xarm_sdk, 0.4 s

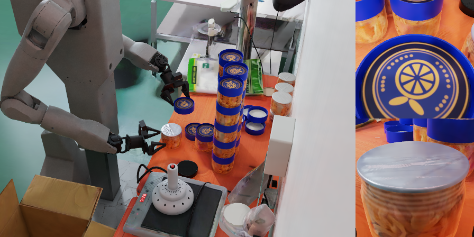R 348 -76 44, 82 55 -11, 56 -83 0, 89. L 385 123 120, 64 -58 -50, -67 -74 0, 88. Camera 819 -1474 1377, -21 74 -64, 96 27 0
right.set_servo_cartesian([347.9, -75.8, 44.5, -178.6, -83.4, 32.5])
right.set_gripper_position(842)
left.set_servo_cartesian([385.1, 122.9, 119.7, 180.0, -60.3, -42.3])
left.set_gripper_position(831)

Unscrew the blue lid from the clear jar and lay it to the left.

right.set_servo_cartesian([330.5, -103.9, 46.6, -175.0, -80.4, 24.4])
right.set_gripper_position(850)
left.set_servo_cartesian([392.1, 177.2, 93.6, 180.4, -59.9, -42.5])
left.set_gripper_position(707)
